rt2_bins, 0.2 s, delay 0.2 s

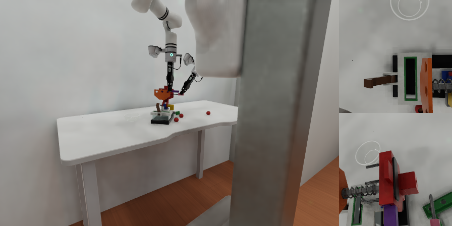R 371 -110 135, 17 55 -81, 62 -70 -35, 11. L 299 32 172, -7 7 -100, 67 -73 -10, 5. Camera -428 576 273, 78 -58 -24, -60 -80 0

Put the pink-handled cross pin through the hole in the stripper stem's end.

0 128 132 126 131 129 130 255 128 128 128 128 128 128 255
